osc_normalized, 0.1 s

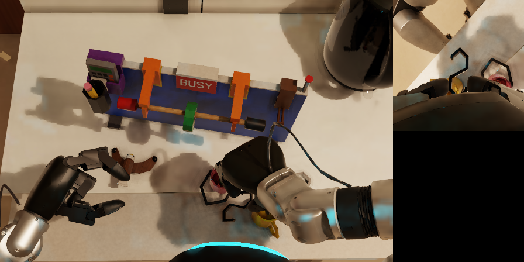R 238 -42 116, -30 3 -96, 63 75 -18, 21, tips -30 70 126, -26 99 122, -56 44 54. L 214 142 182, 8 -93 -37, 94 -5 33, 27, tips 7 68 131, 3 101 134, 43 41 59. Camera 16 30 871, 40 2 -92, 10 -100 2

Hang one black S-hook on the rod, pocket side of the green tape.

[0.022, 0.103, 0.047, 0.024, -0.063, -0.079, 0.89, 0.000, 0.000, 0.000, 0.000, 0.000, 0.000, 0.000, 0.000, 0.000, 0.037, -0.080, -0.019, -0.082, 0.079, 0.103, 0.18, 0.000, 0.000, 0.000, 0.000, 0.000, 0.000, 0.000, 0.000, 0.000]
